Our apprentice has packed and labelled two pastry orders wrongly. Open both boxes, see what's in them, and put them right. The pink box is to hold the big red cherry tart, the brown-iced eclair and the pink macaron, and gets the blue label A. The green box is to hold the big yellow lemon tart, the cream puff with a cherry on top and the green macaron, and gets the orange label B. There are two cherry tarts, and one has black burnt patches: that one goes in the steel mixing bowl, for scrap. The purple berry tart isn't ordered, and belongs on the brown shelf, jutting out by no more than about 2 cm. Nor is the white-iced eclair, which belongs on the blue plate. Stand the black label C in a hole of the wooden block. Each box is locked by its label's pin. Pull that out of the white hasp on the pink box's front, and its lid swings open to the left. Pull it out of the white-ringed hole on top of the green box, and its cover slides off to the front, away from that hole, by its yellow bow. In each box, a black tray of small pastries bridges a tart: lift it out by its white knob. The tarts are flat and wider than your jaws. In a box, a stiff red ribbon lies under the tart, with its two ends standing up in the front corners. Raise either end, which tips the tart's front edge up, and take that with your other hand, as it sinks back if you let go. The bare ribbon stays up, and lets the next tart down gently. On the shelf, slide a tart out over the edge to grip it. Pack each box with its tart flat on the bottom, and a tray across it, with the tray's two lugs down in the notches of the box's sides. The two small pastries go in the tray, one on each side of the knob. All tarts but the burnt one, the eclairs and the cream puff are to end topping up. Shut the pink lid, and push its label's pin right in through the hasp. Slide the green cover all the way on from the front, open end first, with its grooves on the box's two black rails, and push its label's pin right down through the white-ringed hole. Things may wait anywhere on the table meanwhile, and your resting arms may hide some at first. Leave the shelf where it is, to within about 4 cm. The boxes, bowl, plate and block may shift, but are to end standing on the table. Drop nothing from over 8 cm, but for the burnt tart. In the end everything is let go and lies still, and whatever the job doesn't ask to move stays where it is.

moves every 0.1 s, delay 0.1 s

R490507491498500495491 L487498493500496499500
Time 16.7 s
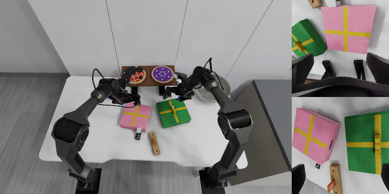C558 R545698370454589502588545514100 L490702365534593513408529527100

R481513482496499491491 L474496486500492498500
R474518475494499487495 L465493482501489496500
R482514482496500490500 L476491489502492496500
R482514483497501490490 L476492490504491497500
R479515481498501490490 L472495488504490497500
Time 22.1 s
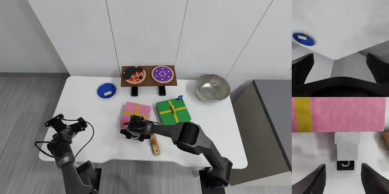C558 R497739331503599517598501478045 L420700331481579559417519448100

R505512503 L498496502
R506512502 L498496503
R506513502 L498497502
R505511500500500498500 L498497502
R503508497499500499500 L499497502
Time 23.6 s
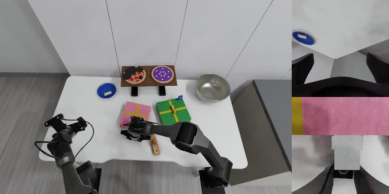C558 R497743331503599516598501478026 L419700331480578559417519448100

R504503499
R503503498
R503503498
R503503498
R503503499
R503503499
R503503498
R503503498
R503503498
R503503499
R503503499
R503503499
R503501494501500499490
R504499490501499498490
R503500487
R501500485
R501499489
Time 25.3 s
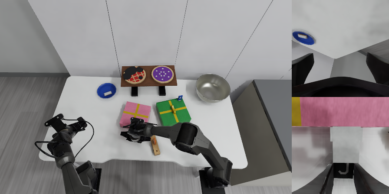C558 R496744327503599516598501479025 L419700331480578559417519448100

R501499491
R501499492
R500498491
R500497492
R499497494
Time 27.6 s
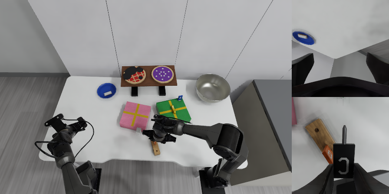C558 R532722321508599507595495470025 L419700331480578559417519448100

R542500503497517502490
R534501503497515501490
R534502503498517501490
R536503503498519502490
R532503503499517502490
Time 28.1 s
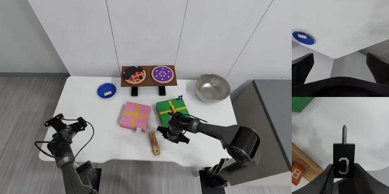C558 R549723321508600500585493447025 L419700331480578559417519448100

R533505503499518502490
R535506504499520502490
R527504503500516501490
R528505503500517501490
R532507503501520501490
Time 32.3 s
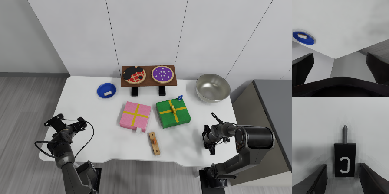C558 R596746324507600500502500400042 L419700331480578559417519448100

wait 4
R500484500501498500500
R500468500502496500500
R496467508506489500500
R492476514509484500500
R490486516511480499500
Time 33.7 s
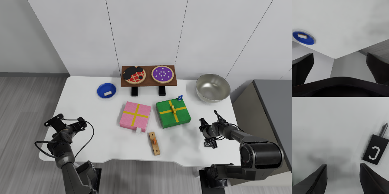C558 R591735335503597525540522411042 L419700331480578559417519448100

R489490525514477495500
R488491524513476495500
R488491525514477495500
R487491525514477494500
R486490525514479495500
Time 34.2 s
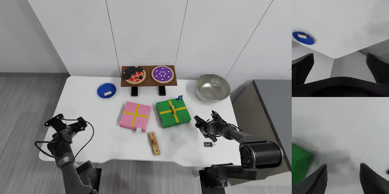C558 R587732343499592540564531429042 L419700331480578559417519448100

R486490526514480495500
R487489526515479493500
R486489526515479493500
R486489526515479492500
R485489526515478491500
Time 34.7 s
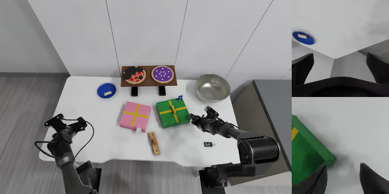C558 R582730353493583555584535458042 L419700331480578559417519448100

R485488527516480491500
R485488527517481491500
R485488527517482491500
R484487527517481490500
R483487528517481490500
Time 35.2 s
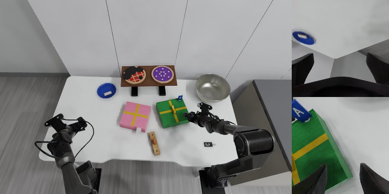C558 R576728363486573567595529488042 L419700331480578559417519448100

R483486528518482490500
R483487528519482489500
R483486528519483489500
R483487527518484489500
R484487525517486490500
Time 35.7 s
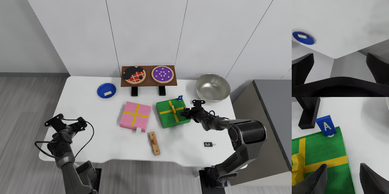C558 R571726374479560577598515515042 L419700331480578559417519448100

R487488520515489492500
R489489517513491494500
R490490515511493495500
R491490513509494496500
R492490511509494496500
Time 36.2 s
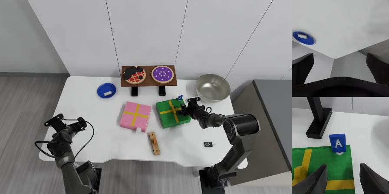C558 R568725380475553581597506525042 L419700331480578559417519448100

R493491510508495496500
R492491510508495496500
R493492508507495497500
R496492506506498500500
R498492505504500502500
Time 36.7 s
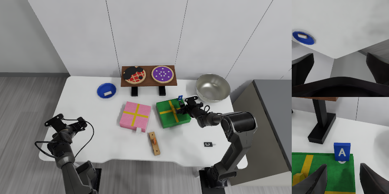C558 R566724382474549583595501530042 L419700331480578559417519448100

R499492504503500501500
R499493503
R499493502
R499494502
R499494502
R499494502
R499494502
R499494502
R499494502
R499494502
R499495501
R499495501
R499495501
R499495501
R499495501
R499495501
R499496501
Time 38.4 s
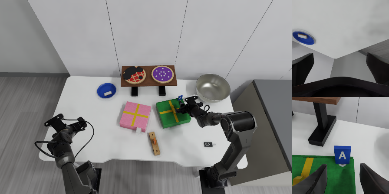C558 R566723383473547584595501530042 L419700331480578559417519448100

R500496501
R500498500
hold
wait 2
R497502507501501500500
R495504513501501499500
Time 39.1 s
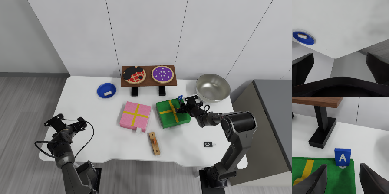C558 R566722384473546585595501530042 L419700331480578559417519448100

R495505514
R497510511
R498513508498500498500
R499513506497500498500
R499511506497500498500
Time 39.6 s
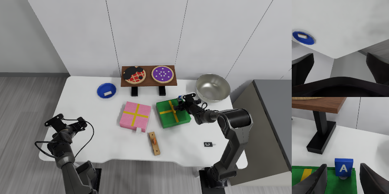C558 R564724389474545585596499530042 L419700331480578559417519448100

R499511506497500499500
R499513505497500499500
R500513502497500499500
R500509501498501500500
R500505501499501501500
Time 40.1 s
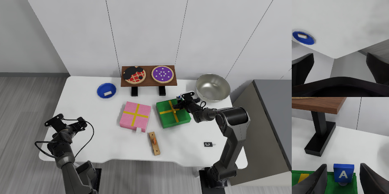C558 R563725391474545585596499530042 L419700331480578559417518448100

R500504501
R500504500
R500504500499501500460
R500505500498501500460
R500505499498500500474
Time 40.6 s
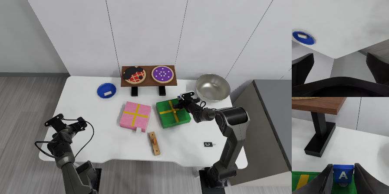C558 R563725392474545586596500529025 L419700331480578559417518448100

R501505499498500500476
R501506499498500500476
R501506499498500500476
R500505499
R500506499
R500506499
R500505499
R500505499
R501506499
R501506499
R500505499
R500506499
R500506499
R501506499
R501505499
R500505499
R499503497
R499499496497499499490
R500495496496499498490
R500491497497499499490
R500488497
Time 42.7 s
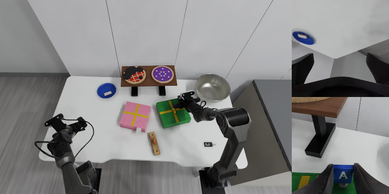C558 R563722391474546585596499529025 L419700331480578559417518448100

R500485497
R501489499498500500490
R501493501499501501490
hold
hold
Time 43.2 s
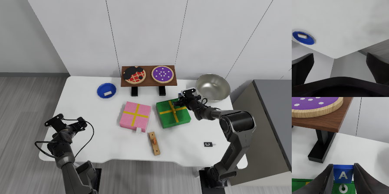C558 R563717392474545585596500529025 L419700331480578559417518448100

R502502499
R502502499
R501502499
R501502499
R501502499
R501502499
R500502499
R500502499
R501502499
R501502499
R501502499
R507505493498497492490
R513508487497493484490
R516508482496490478490
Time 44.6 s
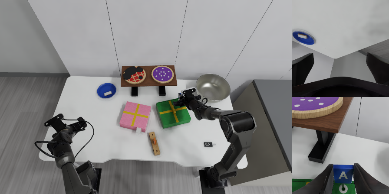C558 R564717390474547584594493533025 L419700331480578559417518448100

R519509480496488475490
R520508479496488475490
R520508478496488474490
R521509476494488475490
R522510474493489476490
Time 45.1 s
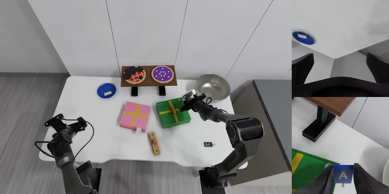C558 R571716384477556579582467547025 L419700331480578559417518448100

R525512472492490476490
R526513470491491476490
R528514466489492477490
R530515464487493478490
R532516461484495480490
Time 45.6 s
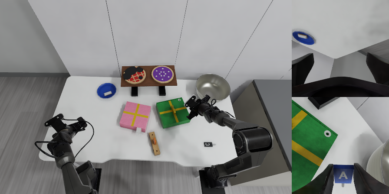C558 R580718373486569571562450561025 L419700331480578559417518448100

R533517460483496480490
R525515469487497485490
R525515469486499487490
R527515466485500487490
R525514469486501489490
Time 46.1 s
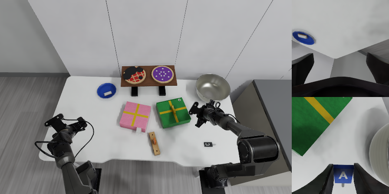C558 R590721362498582558550451571025 L419700331480578559417518448100

R526516466484501488490
R528516463483502488490
R525514467485502489490
R526516465483502490490
R527518462481503489490
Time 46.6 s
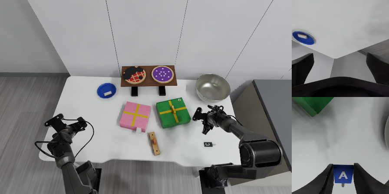C558 R598724351511590543545457578025 L419700331480578559417518448100

R524516466482503491490
R525516463481504490490
R528517459479504490490
R523515465482503491490
R524515462479504491490
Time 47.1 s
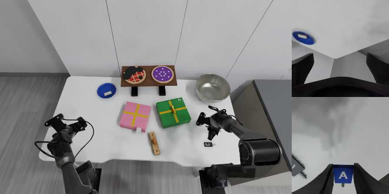C558 R607728339523595522545470584025 L419700331480578559417518448100

R526515459477504490490
R522512466481503492490
R522512466481503492490
R524513462478503491490
R527515456474504490490
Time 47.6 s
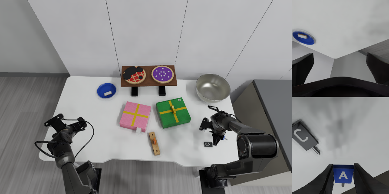C558 R615733329533594499547485587025 L419700331480578559417518448100

R527515453473505490490
R520511464480504493490
R515515472485502495490
R511519478488501496490
R509519481490501497490
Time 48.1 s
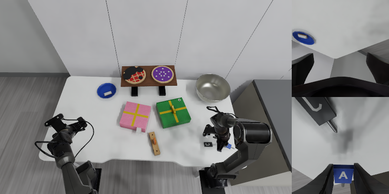C558 R620738320539590480548499587025 L419700331480578559417518448100

R506518486493501498490
R504517489495500499490
R503513490496500499490
R503511490496500499490
R503510489496501499490
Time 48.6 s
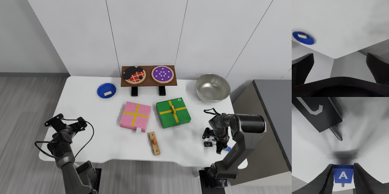C558 R621744320539589478549500587025 L419700331480578559417518448100

R503511489496500499490
R502507492497501500490
R501503495498501500490
R500502497499501500490
R500502497499501500518
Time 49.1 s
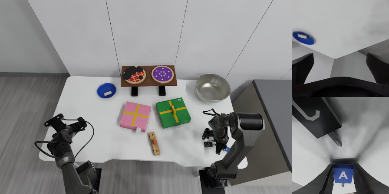C558 R621745320539589478549500587026 L419700331480578559417518448100

R500502497499501500518
R500502497499500500514
R500502496
R500501496
R500501496
